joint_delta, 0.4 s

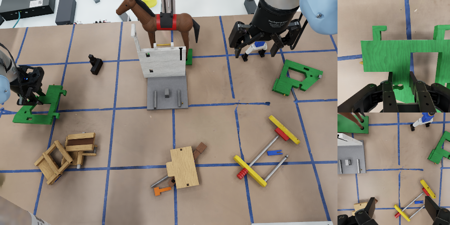R joints 91 -84 86 -94 -90 2, 543 -228 315, 0 1 -100, -1 -100 -1, 87. L joints -64 -114 -104 -52 90 121, 580 515 60, 0 0 -100, -100 9 0, 31. Camera 175 -20 791, 40 4 -91, -2 -100 -5

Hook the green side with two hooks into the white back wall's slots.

L501528518457500501470
